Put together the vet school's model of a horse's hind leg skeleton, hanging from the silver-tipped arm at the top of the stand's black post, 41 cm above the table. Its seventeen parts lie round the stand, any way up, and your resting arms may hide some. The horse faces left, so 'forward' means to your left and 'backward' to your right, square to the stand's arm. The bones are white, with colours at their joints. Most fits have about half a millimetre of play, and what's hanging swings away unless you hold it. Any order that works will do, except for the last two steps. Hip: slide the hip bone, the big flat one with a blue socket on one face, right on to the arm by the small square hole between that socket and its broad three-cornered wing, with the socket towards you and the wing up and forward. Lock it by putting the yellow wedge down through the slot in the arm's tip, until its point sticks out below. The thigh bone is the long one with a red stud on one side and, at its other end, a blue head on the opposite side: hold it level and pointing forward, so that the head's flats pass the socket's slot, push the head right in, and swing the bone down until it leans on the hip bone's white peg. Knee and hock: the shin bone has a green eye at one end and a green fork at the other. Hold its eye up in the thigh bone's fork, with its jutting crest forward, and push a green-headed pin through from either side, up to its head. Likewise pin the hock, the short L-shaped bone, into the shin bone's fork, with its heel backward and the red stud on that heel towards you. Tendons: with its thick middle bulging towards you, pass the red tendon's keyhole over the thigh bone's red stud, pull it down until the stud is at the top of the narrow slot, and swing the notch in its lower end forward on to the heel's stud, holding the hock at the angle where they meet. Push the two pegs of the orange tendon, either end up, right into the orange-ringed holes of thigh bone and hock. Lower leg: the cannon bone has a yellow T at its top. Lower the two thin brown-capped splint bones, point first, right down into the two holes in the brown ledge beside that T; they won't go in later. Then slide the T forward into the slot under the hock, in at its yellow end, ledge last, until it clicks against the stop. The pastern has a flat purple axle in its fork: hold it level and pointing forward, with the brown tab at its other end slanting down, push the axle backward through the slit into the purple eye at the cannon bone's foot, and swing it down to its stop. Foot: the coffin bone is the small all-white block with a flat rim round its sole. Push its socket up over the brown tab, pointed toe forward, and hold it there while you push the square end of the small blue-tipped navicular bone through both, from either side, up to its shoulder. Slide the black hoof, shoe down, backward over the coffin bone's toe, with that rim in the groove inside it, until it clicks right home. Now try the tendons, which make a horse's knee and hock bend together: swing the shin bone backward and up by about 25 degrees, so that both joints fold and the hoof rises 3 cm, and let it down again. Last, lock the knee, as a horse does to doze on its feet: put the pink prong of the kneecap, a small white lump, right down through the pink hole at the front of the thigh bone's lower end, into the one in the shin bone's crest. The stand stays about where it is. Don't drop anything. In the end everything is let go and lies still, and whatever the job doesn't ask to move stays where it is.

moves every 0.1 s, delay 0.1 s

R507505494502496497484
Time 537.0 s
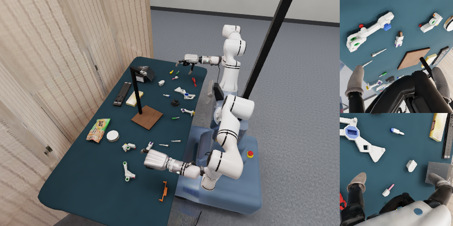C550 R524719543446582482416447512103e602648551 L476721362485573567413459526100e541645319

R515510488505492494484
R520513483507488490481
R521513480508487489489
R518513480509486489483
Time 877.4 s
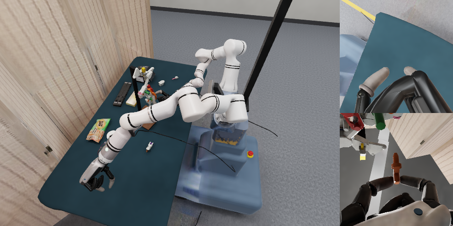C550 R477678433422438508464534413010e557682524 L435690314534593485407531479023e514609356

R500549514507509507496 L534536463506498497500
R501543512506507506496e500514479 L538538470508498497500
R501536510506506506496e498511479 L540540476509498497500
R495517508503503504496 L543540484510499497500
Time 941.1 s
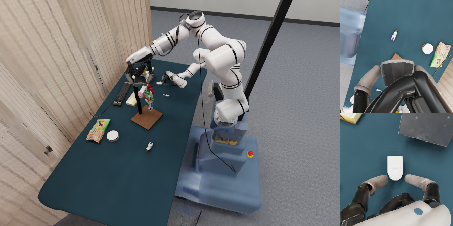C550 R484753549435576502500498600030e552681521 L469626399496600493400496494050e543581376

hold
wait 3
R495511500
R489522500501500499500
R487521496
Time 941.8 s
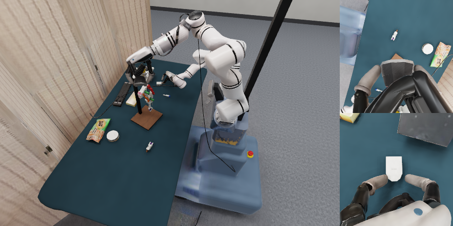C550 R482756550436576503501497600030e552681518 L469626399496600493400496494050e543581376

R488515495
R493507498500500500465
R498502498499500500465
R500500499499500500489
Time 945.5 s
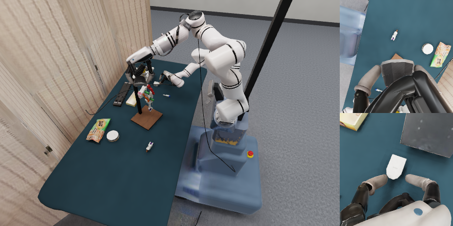C550 R478753549435576500499499600031e549679519 L469626399496600493400496494050e543581376

R498500497
R498500497
R498500497
R498500498
hold
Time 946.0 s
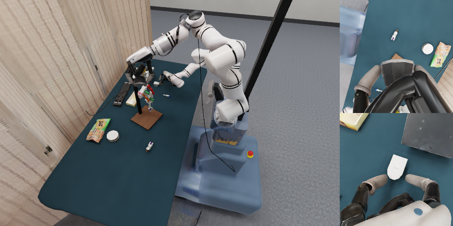C550 R478753548435576500498499600031e549679518 L469626399496600493400496494050e543581376

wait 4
R494511500501499499500
R488521500
R487521496
R489515496
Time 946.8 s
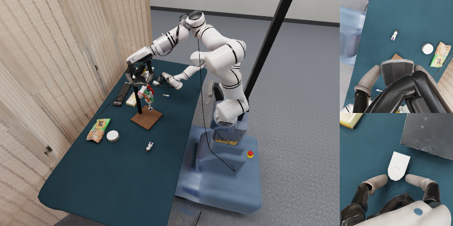C550 R475758549436577500498498600031e547681513 L469626399496600493400496494050e543581376

R495508498499500500464
R499503498499500500464
R501501499500500500488
hold
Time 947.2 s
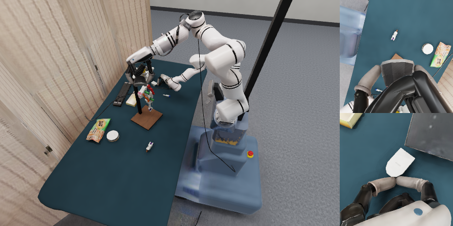C550 R473760548435576499497498600000e546682508 L469626399496600493400496494050e543581376

hold
hold
R501494501
R500488501
R500471503
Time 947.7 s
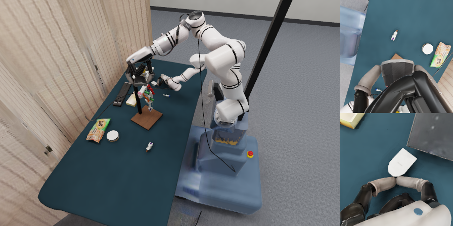C550 R473759547436576499496498600000e546682509 L469626399496600493400496494050e543581376

R501459503
R501471506
R502490506
R503501501
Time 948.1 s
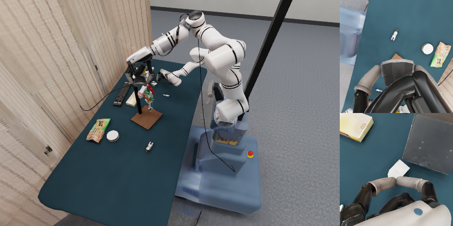C550 R472748548435576500497498600000e546676517 L469626399496600493400496494050e543581376

hold
hold
R507493501499501500520
R513485501499501500520
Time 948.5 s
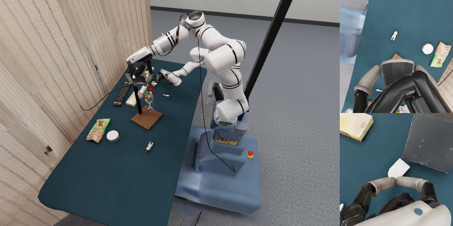C550 R473748547435576499497498600001e547676518 L469626399496600493400496494050e543581376

R517480503500501500533
R517480503501500500525
R511489503501500500514
R504496503500501500505
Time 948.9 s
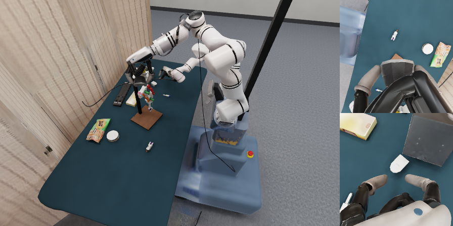C550 R479741547436576499497498600031e549673525 L469626399496600493400496494050e543581376

hold
hold
hold
hold
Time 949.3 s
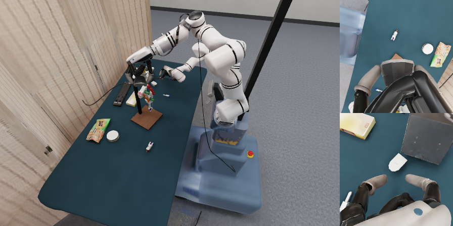C550 R479740548436576499498499600031e550672526 L469626399496600493400496494050e543581376

R497490512504496500500 L499500500
R495481525508493499500
R493471541512490499500
R492468544513488499500
R492466545514488499500
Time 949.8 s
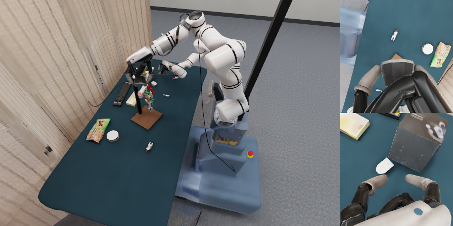C550 R477732558437577501486487598031e553667532 L469626399496600493400496494050e543581376

R493468540514487499500
R493470535514487498500
R494472534515487497500
R493475528515487497500
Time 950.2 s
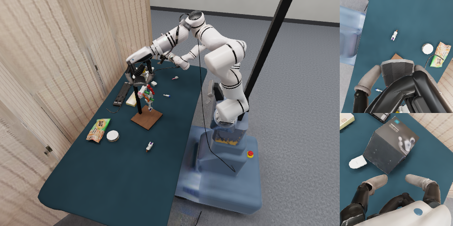C550 R474719574438578505469469590031e559658541 L469626399496600493400496494050e543581376

R494477526515488496500
R494480520514488496500
R494481518514487495500
R495486514514487495500
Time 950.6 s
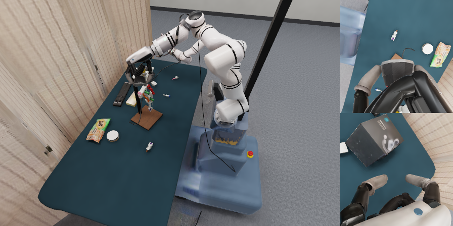C550 R471710584440580511452454575031e563651545 L469626399496600493400496494050e543581376

R496487511515488495500
R496492506515488494500
R496493503514488494500
R497496500514488494500
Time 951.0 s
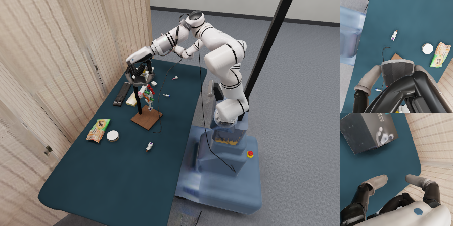C550 R469705587444581517437445555031e565648546 L469626399496600493400496494050e543581376

R497498497515488494500
R497502493515488493500
R497505491514489493500
R498507487514489493500
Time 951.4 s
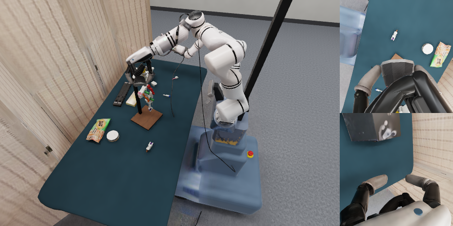C550 R467704586447581525425442532031e566647547 L469626399496600493400496494050e543581376

R497509484514488493500
R497513480514488493500
R498514479514489493500
R498517476514488493500
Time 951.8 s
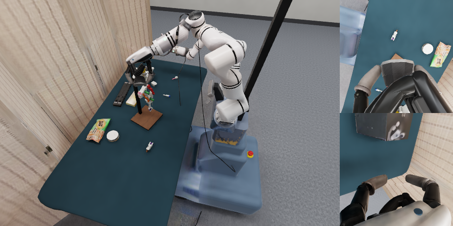C550 R467708580451580534416446508031e565648546 L469626399496600493400496494050e543581376

R498518475514488493500
R500521473514489493500
R500522472514489493500
R501525471513488493500
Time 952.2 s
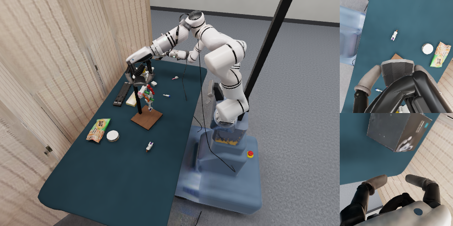C550 R467715571453577543412455484031e563651545 L469626399496600493400496494050e543581376

R501526470513488492500
R503528470514489492500
R503530469513489492500
R505532468513489492500
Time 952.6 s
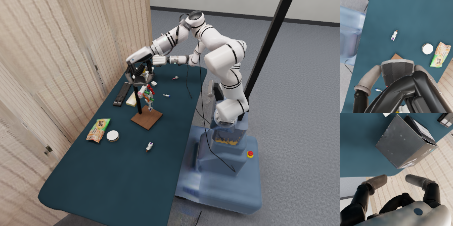C550 R467725560454572551412470463031e560654543 L469626399496600493400496494050e543581376

R505532469513489492500
R506533469513489492500
R507534470513488492500
R507531474511490493500
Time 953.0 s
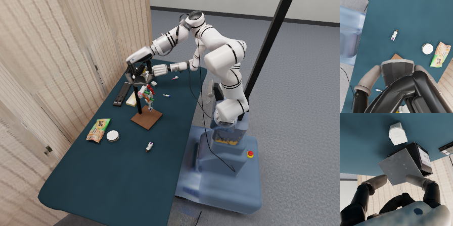C550 R469736550453567557416486448031e558658540 L469626399496600493400496494050e543581376

R507528478510491493500
R502526488505495496500
R497526498
R498521502
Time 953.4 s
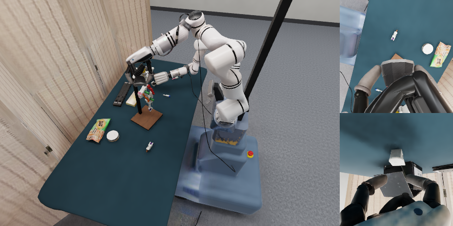C550 R471748543452563561422500437032e555664536 L469626399496600493400496494050e543581376

R501517500
R501509499
R502505499
R502502499
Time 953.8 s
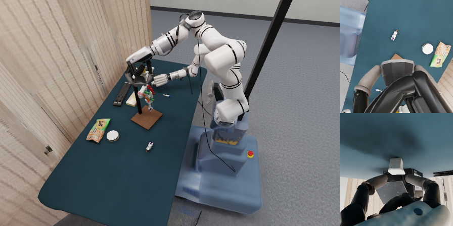C550 R470752544452563561422500437032e556670533 L469626399496600493400496494050e543581376

R502502499
hold
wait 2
R496511505
R491520511
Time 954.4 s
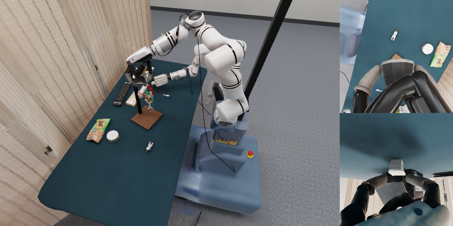C550 R470753544452564560422500437032e556672532 L469626399496600493400496494050e543581376

R492520510
R494514507
R497507503501499500464
R500503500501499500464
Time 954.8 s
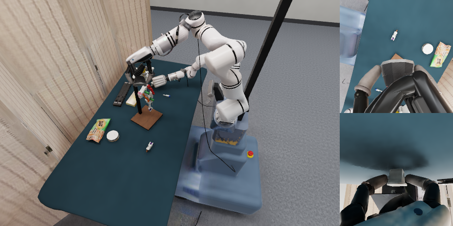C550 R467759548452564560422500437027e559683524 L469626399496600493400496494050e543581376

R500501499500500499483
R500501500500500499483e497495504
R500501500499501500483
R500495500
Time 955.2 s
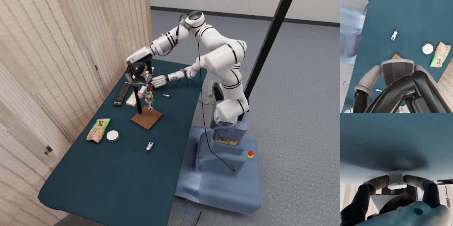C550 R467760548452564560422501437022e559683524 L469626399496600493400496494050e543581376

R501489499
R499470501
R496453502
R493462504
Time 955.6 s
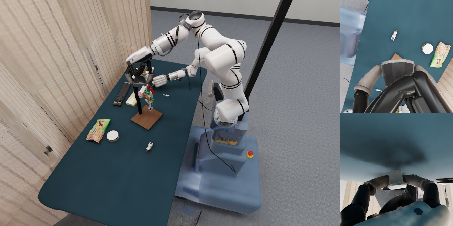C550 R469754547453564561422502437022e556674530 L469626399496600493400496494050e543581376

R494483503
R498497500
R498497499
R498497499
R497496500
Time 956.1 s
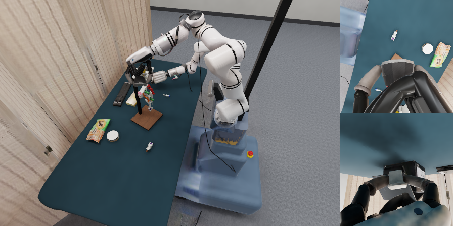C550 R468748548452564560422501437022e555666535 L469626399496600493400496494050e543581376

R497496501
R499498500
R500499500
hold
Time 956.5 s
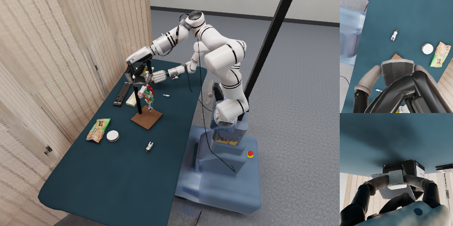C550 R467748548452564560422501437022e555666535 L469626399496600493400496494050e543581376

hold
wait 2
R503499496497503502490
R507498492494507504490
R511499489490511506490
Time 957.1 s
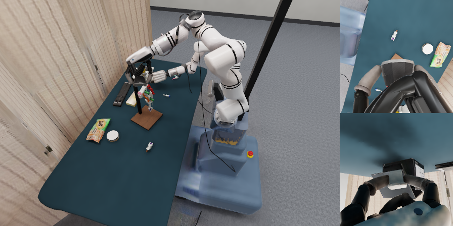C550 R467747547452564560420497439022e555666535 L469626399496600493400496494050e543581376

R513499489488514507490
R514500486487515507490
R514501485487514507490
R514500486487514507490
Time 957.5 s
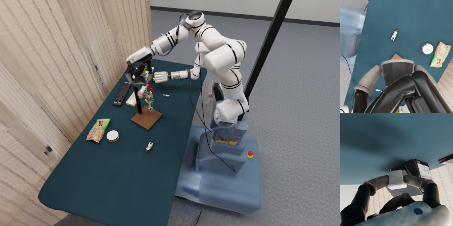C550 R471746542456568559413483454022e558669535 L469626399496600493400496494050e543581376

R514501486488514507490
R514501486488514508490
R514502485487514508490
R514502486488514507490
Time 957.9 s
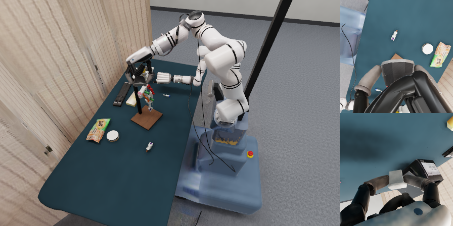C550 R477745536459573555409465478022e562677532 L469626399496600493400496494050e543581376

R514502485488514507490
R514502485488514507490
R514502485488514507490
R514502485488514508490
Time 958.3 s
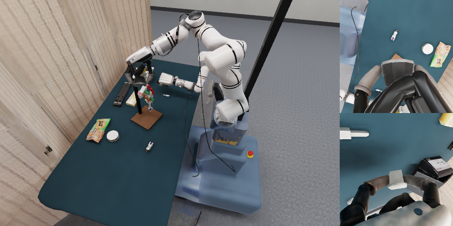C550 R482745530462578550411454503022e564686526 L469626399496600493400496494050e543581376

R514502485488514508490
R514502485488514507490
R514502486488514507490
R514502485488513507490
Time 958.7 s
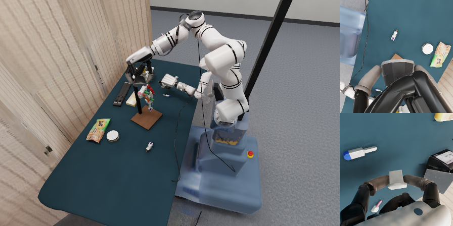C550 R487745525462581545420447528022e566693517 L469626399496600493400496494050e543581376

R514502485488513507490
R513501485488514508490e483502473
R512500484489514508490e458488470
R512499484490513506490
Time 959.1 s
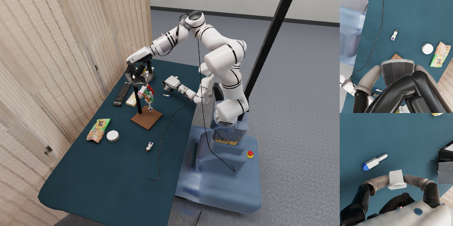C550 R492746519460584537434446552022e562695506 L468626399496600493400496494050e543581376

R513498485491513505490
R513499486491513506490e457468452
R514499486491514506490
R515498485490515507490
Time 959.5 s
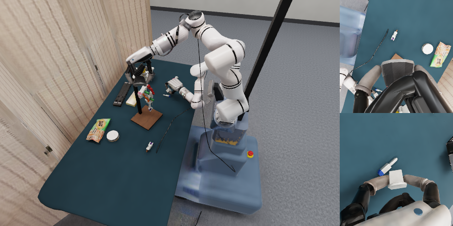C550 R496746514458585531448450569022e546686493 L469626399496600493400496494050e543581376

R515499484490514506490e484473455
R514501485490514506490e491479463
R513500485490513506490
R513501484489513506490
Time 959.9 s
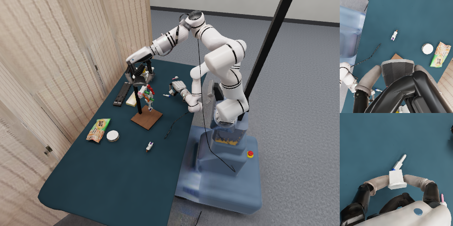C550 R502745508455585526472459587022e538675476 L468626399496600493400496494050e543581376

R513500485489514507490
R512499486489514508490e496489490
R512499487489513507490e495486490
R511500486489513506490
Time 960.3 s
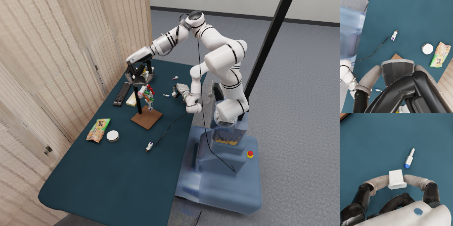C550 R507745502450584522494471596022e537672473 L468626399496600493400496494050e543581376

R512500486489513507490
R512501486489513507490
R513501486489513507490e494486497
R512501486488514507490e493483497
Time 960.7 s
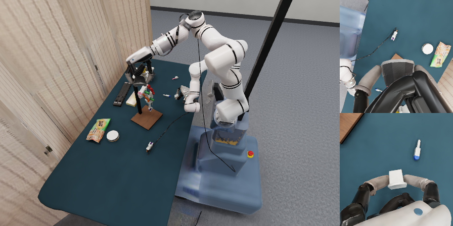C550 R512745496445581518514487598022e535669472 L468626399496600493400496494050e543581376

R512501485488513506490
R512502486488513507490
R513503486489513507490
R511503488490512506490e495489504
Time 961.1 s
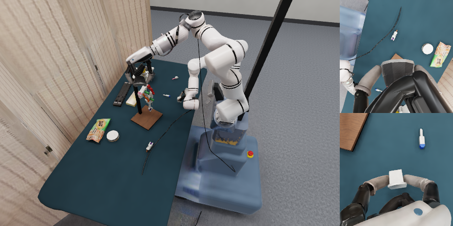C550 R517745490439578516533506594022e533664473 L468626399496600493400496494050e543581376

R510503490491510505490e495488503
R504511494495505502490
R502519498
R501518500
